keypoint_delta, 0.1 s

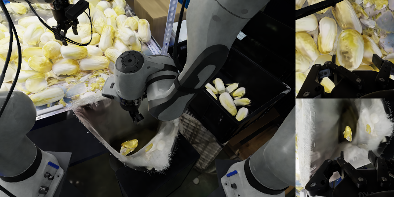R -54 645 424, -5 98 20, 55 19 -81, 62. L -353 558 784, 0 100 0, -32 0 -95, 88. Camera 710, 2 79 62, 100 -2 0

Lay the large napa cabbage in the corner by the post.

R500500500502501497497499504 L499528501504501505498500498
